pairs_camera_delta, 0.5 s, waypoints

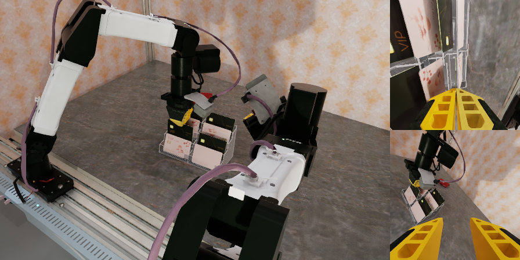R 144 -37 722, -15 -37 92, 85 -53 -7, 40. L -41 -22 948, -4 90 43, -51 36 -78, 0. Camera 617, 0 -82 -57

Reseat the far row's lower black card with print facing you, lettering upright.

R: position x=+0 y=+0 z=+0 grip=+1 | L: position x=+0 y=+11 z=+5 rotation rx=-0.8 ry=-1.4 rz=+0.7 grip=-1
